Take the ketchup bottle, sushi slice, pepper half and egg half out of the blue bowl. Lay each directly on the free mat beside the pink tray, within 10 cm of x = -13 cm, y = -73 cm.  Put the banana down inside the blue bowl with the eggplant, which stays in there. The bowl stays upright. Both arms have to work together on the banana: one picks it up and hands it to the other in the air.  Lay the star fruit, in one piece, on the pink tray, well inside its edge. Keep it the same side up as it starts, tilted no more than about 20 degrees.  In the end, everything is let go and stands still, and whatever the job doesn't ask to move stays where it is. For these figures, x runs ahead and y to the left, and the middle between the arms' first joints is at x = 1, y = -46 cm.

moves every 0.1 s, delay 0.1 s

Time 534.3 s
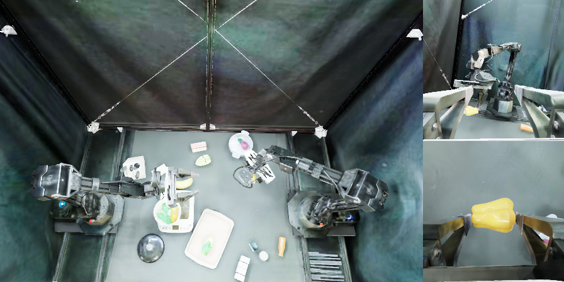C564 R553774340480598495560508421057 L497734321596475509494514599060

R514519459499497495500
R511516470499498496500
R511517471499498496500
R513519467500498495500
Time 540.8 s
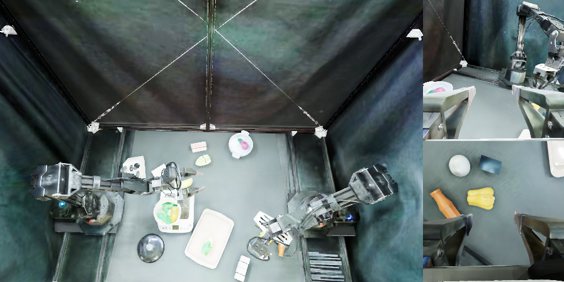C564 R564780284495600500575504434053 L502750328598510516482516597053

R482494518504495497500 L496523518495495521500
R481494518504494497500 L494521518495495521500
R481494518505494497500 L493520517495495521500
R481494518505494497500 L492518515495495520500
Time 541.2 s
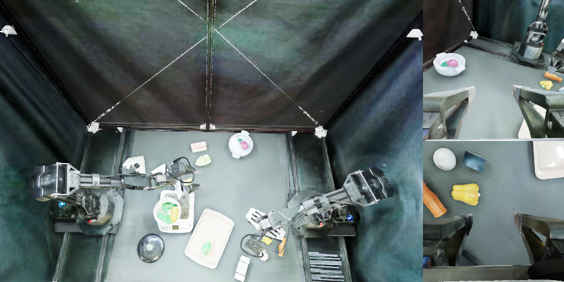C564 R558779289498600505580504441053 L500761334590538520472516595053

R481493518505494498500 L492516515495496520500
R481493519504494498500 L493515514494496521500
R481493519504494498500 L494515514494496521500
R482493519504494497500 L494513513495496521500
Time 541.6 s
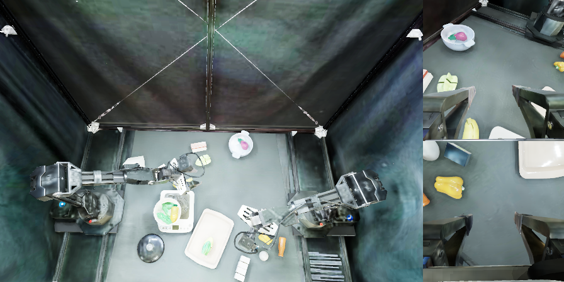C564 R550777295501599511586505449053 L496770338574565520463514592053

R482493519505494497500 L496511512494496521500
R482493519505494497500 L497508511493497521500
R482493519505494497500 L498507511493497521500
R482492519505494498500 L500505510493497521500
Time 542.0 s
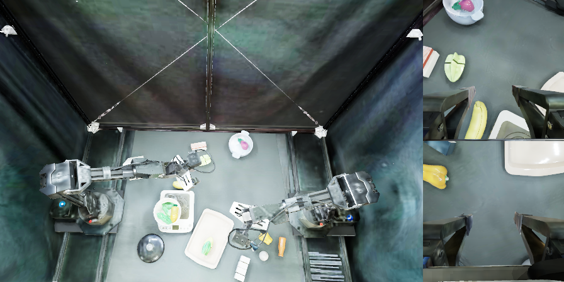C564 R544775301504599516590504457053 L493775341552584515456511589053

R482492519505494498500 L502503508493498521500
R481492519504494498500 L502502508492498521500
R482492520504495497500 L502501508492498520500
R482492520505495497500 L501499508492498520500
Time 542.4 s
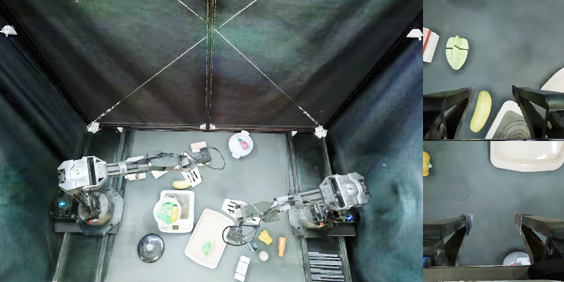C564 R538773305505598521593503464053 L493778342530595508452508588053

R482492520505494497500 L501497507492499520500
R482491519505494498500 L499497506492499520500
R482491519504494498500 L496497505492499520500
R482491520505494498500 L491498503491499520500
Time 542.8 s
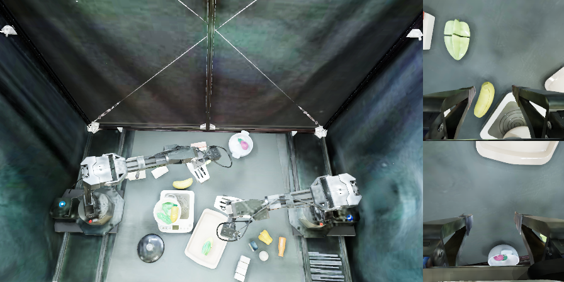C564 R530771311506596528596502473053 L492781343501600496449503586053

R483491520505494498500 L487499502491499520500
R487492517504496498500 L487504501494499514500
R491492513502498499500 L490508501497499507500
R494493511501499500500 L494508501499500502500
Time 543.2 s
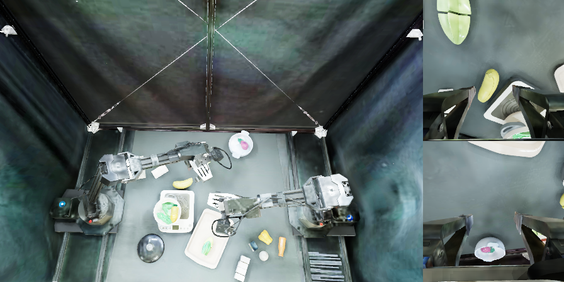C564 R526770316507594532598500478053 L488783343482598488448501585053

R496494508 L494507499499500502500
R497495507501499500500 L494506500
R498495507 L494505501
R498495507 L495504500500500501500
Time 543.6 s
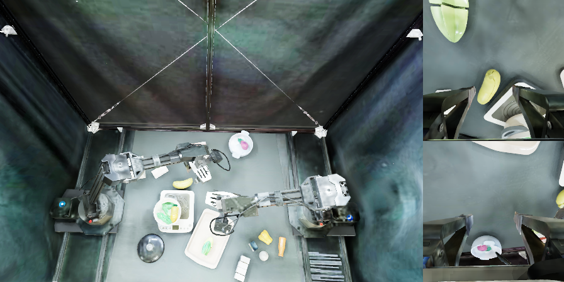C564 R524770317507594533598500480053 L486787342479597487448500585053

R498494507 L495504500
R498494507501500500500 L495504501499500501500
R499495507 L496502501
R500495506 L497499501
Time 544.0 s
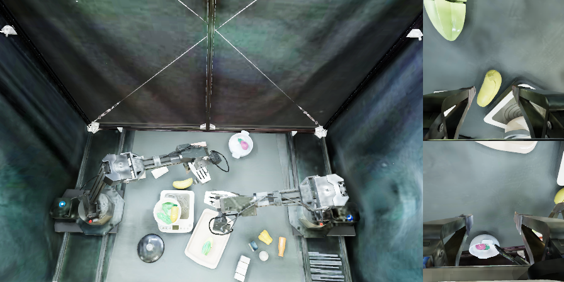C564 R523769318507594533598499481053 L485790342478596486448500585053

R501495505 L497497502
R501495505 L498496502
R501495505 L498496502
R501496505 L498496502
R501496505 L499496502
R501495505 L499496502
R501495505 L499496502
R501495505 L499495502
R501495503 L499495502
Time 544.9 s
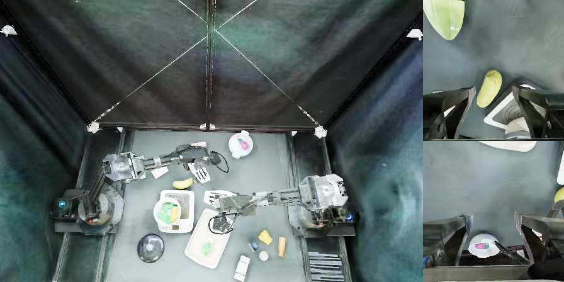C564 R523769318508594533598499481053 L485791342477596486448500585053

R501496502 L499495501
R500496500 L499496501
R500496500 L500495501
R500496500 L500495500
R500496500 L500495500
R500497500 L500495500
R500497500 L500495501
R500497500 L500495501
R500497500 L500495500
R500497500 L500496501
R500497500 L500496501
R500497500 L497502499500499501500
R500497500 L494509497499499502500
